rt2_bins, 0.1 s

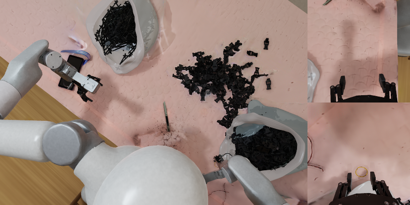R 250 -191 35, 0 0 -100, 38 93 0, 38. L 133 402 130, 9 -49 -86, -98 -20 1, 70. Camera 110 56 1194, 14 12 -98, 66 -75 0

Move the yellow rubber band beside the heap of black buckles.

0 128 128 128 128 128 128 117 128 128 128 128 128 128 1
